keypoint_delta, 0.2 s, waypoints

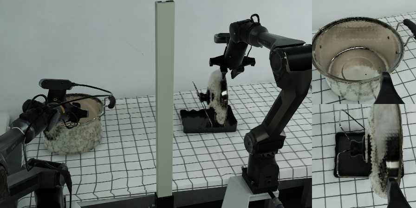R 239 559 1217, -5 87 50, 100 3 5, 25. L -252 579 1016, 10 44 89, 99 2 -12, 39. Camera 793, 0 48 88, 100 0 0

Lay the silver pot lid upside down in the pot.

R501506502506502500497501499 L499499500506496500497496502
